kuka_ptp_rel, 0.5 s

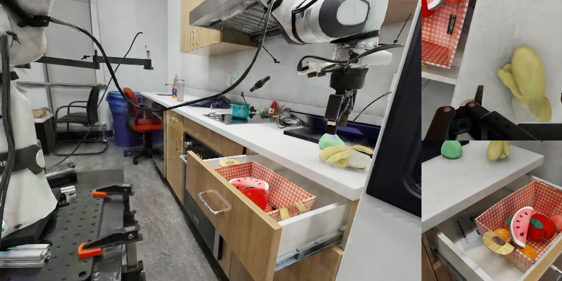R joints -12 38 6 -80 0 123 60, 746 -87 102, 9 6 -99, 92 37 11, 88. Camera 214 -469 213, 37 89 -28, 93 -37 6

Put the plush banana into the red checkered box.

PTP_REL {A1 -0.23, A2 4.36, A3 -0.12, A4 7.34, A5 0.02, A6 -3.11, A7 -1.24}
